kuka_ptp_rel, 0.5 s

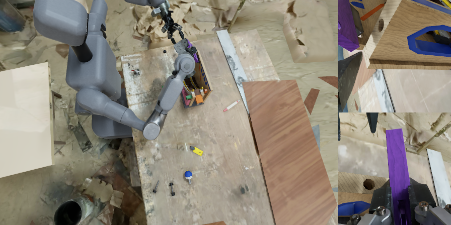R joints 18 61 -21 89 13 -30 -67, 562 99 313, 27 76 -60, 82 14 55, 16. L joints -41 -10 70 -103 -21 -31 38, 515 206 235, 44 -77 -47, -49 23 -84, 87. Camera 379 -507 1088, 3 26 -96, 100 -8 1

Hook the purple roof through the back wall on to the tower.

R: PTP_REL {A1 -0.79, A2 -0.59, A3 0.44, A4 0.98, A5 0.00, A6 0.26, A7 0.69}
R: GRIP(0.0)
L: GRIP(87.1)
